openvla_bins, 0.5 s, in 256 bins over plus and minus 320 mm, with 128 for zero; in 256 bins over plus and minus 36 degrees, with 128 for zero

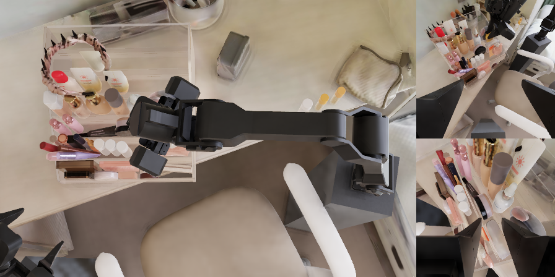R -114 -30 1031, -50 -11 86, 43 -89 14, 29. L -288 155 876, 47 -45 76, 79 59 -14, 86. Camera 1179, 0 -23 -97

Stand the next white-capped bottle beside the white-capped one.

108 144 136 127 127 110 91 128 128 128 128 128 128 255
